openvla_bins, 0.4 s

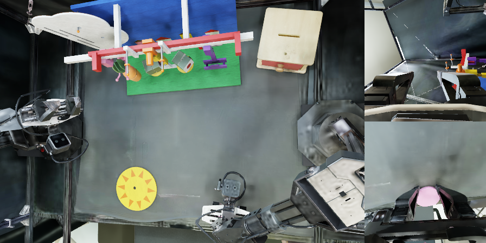R 152 276 838, 24 -1 97, 97 10 -24, 44. L -270 -45 617, 74 -11 -66, 64 -20 74, 40. Camera 875, -23 -5 -97

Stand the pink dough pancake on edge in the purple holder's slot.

127 138 128 128 128 128 174 128 128 128 128 128 128 165
